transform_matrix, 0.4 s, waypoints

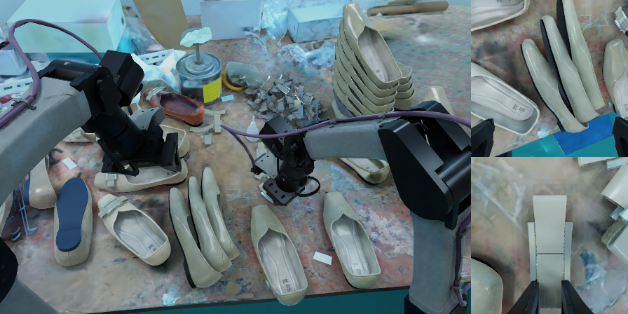R 328 -106 24, 11 11 -99, 63 -78 -1, 15. L 297 162 213, 11 -30 -95, -17 -95 28, 89. Camera -115 35 728, 64 -5 -77, -7 -100 0
right matrix: 0.770 0.628 0.113 0.328 0.619 -0.778 0.106 -0.106 0.154 -0.012 -0.988 0.024; gripper: 0.015
left matrix: 0.978 -0.174 0.111 0.297 -0.135 -0.945 -0.296 0.162 0.156 0.275 -0.949 0.213; gripper: 0.089

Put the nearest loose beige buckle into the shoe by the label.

right matrix: 0.766 0.628 0.137 0.336 0.616 -0.778 0.123 -0.102 0.184 -0.010 -0.983 0.060; gripper: 0.011
left matrix: 0.978 -0.175 0.112 0.297 -0.135 -0.945 -0.297 0.162 0.157 0.275 -0.948 0.213; gripper: 0.090
